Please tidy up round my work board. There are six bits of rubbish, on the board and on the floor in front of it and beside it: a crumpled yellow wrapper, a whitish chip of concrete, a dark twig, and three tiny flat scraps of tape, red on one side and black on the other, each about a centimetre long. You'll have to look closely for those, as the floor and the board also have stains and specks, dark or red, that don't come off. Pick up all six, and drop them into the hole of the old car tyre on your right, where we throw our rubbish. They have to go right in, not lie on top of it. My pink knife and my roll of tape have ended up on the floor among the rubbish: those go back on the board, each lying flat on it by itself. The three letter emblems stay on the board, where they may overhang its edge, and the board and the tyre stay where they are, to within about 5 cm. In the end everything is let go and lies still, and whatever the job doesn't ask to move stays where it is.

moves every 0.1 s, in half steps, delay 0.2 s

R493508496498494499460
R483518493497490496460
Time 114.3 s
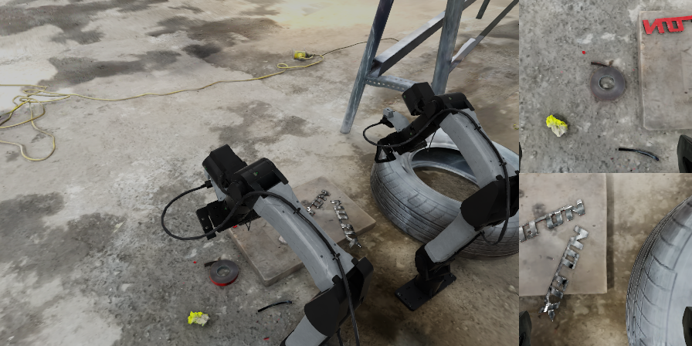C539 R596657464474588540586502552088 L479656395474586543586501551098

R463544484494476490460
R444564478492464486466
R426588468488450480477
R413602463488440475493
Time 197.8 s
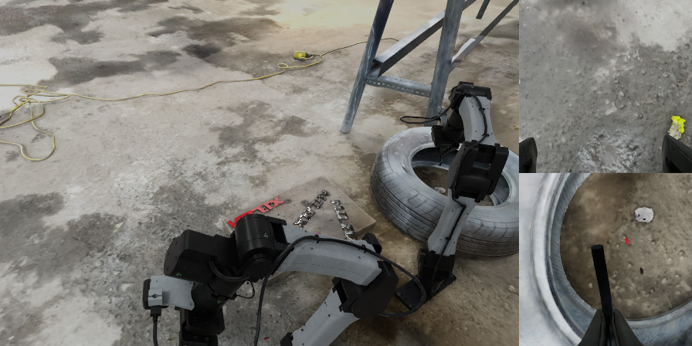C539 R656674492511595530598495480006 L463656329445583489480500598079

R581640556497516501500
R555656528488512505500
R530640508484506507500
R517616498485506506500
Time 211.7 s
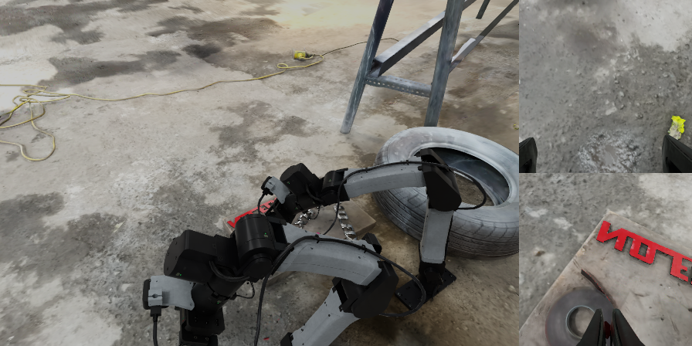C539 R516690442439571535549499587007 L463656329445583489480500598079

R675474544485534490500
R673478543483536489500
R674484541483542489500
R674486541482546490500
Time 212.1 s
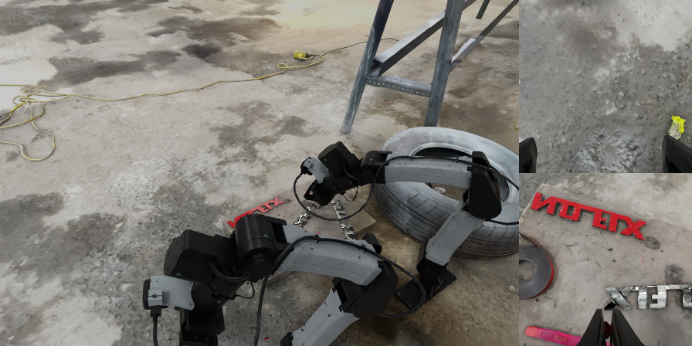C539 R542683451450575542564500577007 L463656329445583489480500598079

R672490540482552492500
R669490541482556495500
R667484542483560498500
R663476544484564500500
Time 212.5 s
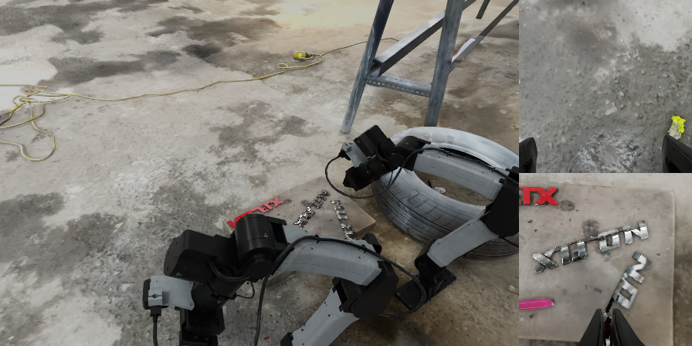C539 R577679460473583549587500549007 L463656329445583489480500598079

R662470546487566502500
R660474545486568504500
R660482545484568505500
R661492548481566505500
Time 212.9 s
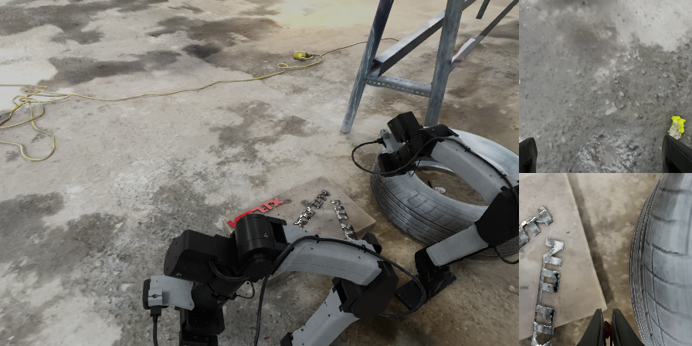C539 R608674469495586551600501508007 L463656329445583489480500598079

R662500546482562508500
R662502546484558509500
R658510544484552509500
R657518546484548512500
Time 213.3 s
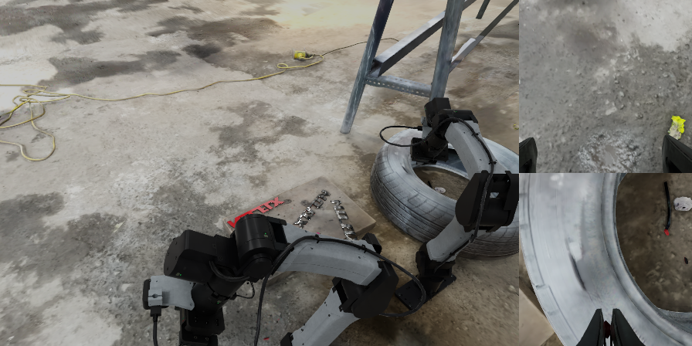C539 R638673478512590542594503467007 L463656329445583489480500598079

R635532541484536512500
R616538534487528511500
R573538522490516510500
R546532512493508508500
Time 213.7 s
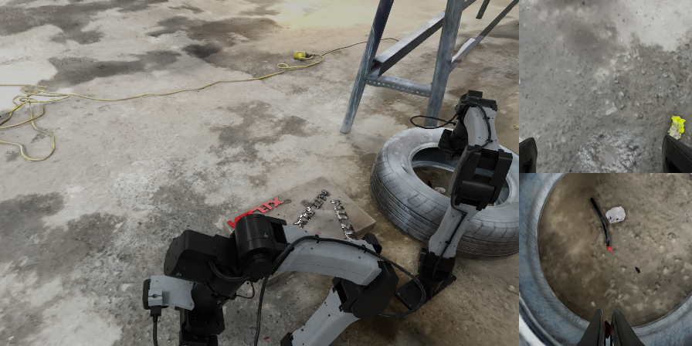C539 R663677485518593532583503445007 L463656329445583489480500598079

R517520507496502507517
R506510506499498506517
R502506505500498504510
R500506504
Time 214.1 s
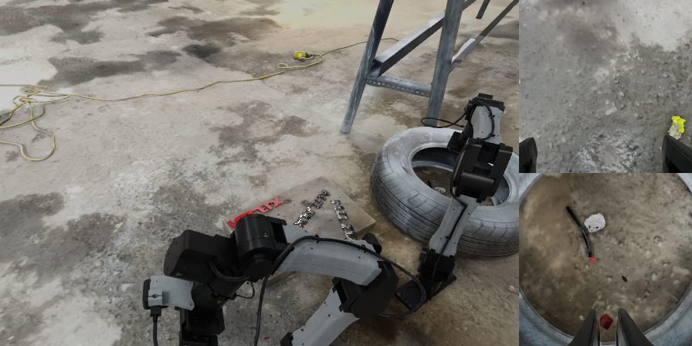C539 R666679486517594529581503442023 L463656329445583489480500598079

R500508504
R500508504
R501508503
R499506502
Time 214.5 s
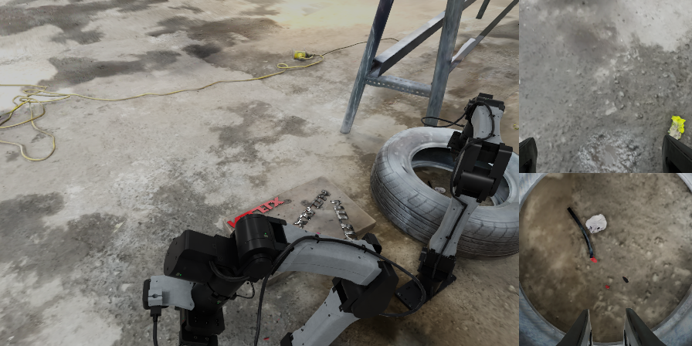C539 R666679486517594529581504442023 L463656329445583489480500598079

hold
hold
hold
hold
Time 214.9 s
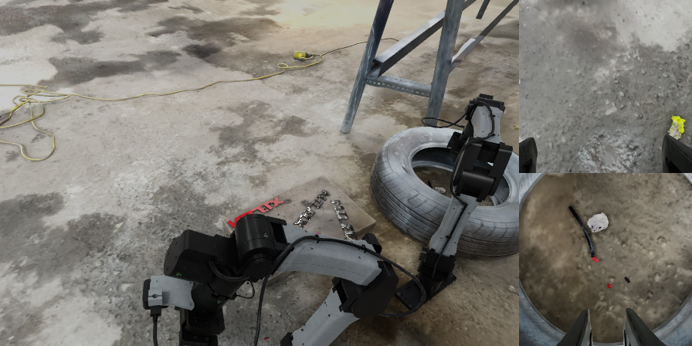C539 R666680487516594529582504442023 L463656329445583489480500598079

R489492494500498500540
R481484489501496498540
R447474471502490496522
R417462452506484494500
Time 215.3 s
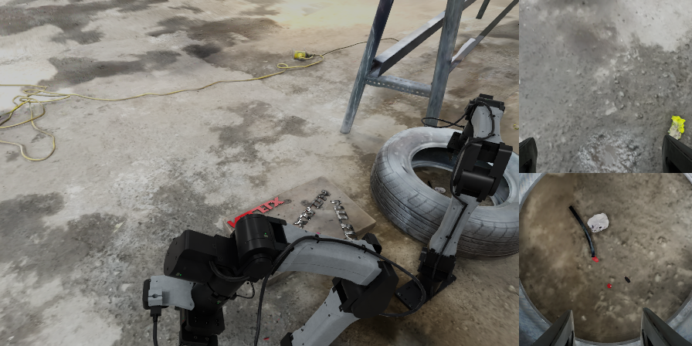C539 R666680487515594529582504443062 L463656329445583489480500598079

R371460427508474493500
R349470410508468490500
R342492401505460491500
R346508399505458491500
